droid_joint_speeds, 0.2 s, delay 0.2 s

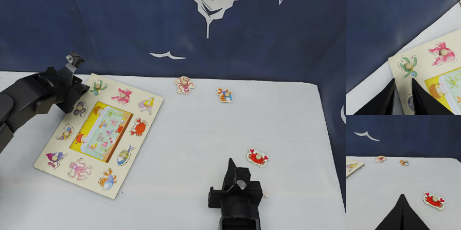R joints 20 8 24 -115 3 -25 19, 335 -141 79, 97 0 -26, 0 -100 0, 0. L joints 31 -37 -38 79 36 -17 -40, 542 226 59, 62 -35 -71, -63 -76 -18, 25. Camera 96 -21 747, 47 1 -88, 3 -100 0

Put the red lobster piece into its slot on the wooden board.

[0.00, 0.00, 0.00, 0.00, 0.00, 0.00, 0.00, 1.00, -0.01, 0.01, 0.02, 0.01, -0.01, -0.01, -0.01, 0.74]
